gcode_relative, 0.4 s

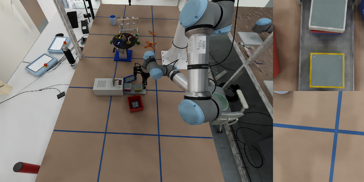R 506 -773 196, -4 2 -100, 10 -100 -3, 87. L 326 399 94, 7 3 -100, 5 -100 -3, 30. Camera 377 1107 1048, 1 -55 -83, -100 -3 1

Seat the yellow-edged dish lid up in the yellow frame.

T1 G91 G1 X0.0 Y0.0 Z0.0 A0.0 B0.0 C0.0 S87.0
T2 G91 G1 X1.0 Y0.1 Z2.2 A-0.4 B0.5 C-0.1 S30.3
